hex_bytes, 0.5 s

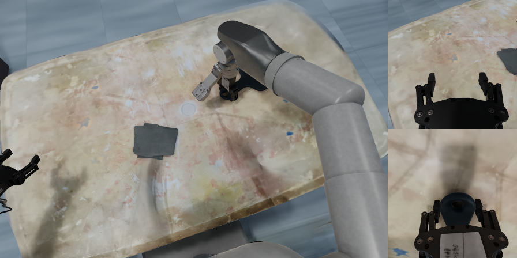R 121 802 503, 7 100 5, -61 1 79, 55. L -429 611 193, 19 41 89, 98 0 -21, 69. Camera 820, 0 91 41, 100 0 0

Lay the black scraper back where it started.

8097EF7B87FA8007D6CE2800800800800800800013
